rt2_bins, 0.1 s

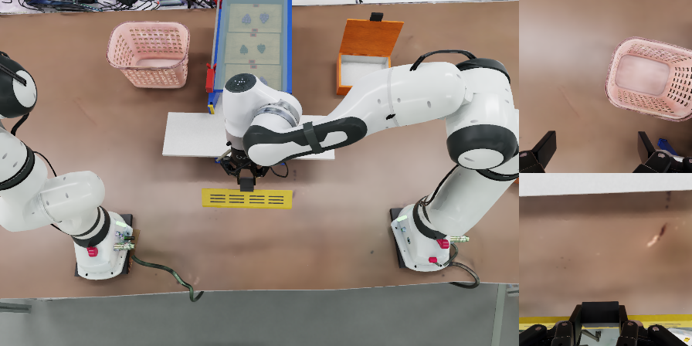R 88 39 250, -28 2 -96, -7 -100 0, 41. L 595 550 453, -2 -2 -100, 19 -98 1, 87. Camera -304 -4 1267, 38 1 -93, -2 -100 -1

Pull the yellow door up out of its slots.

0 118 128 122 128 137 128 252 128 128 128 128 128 128 1
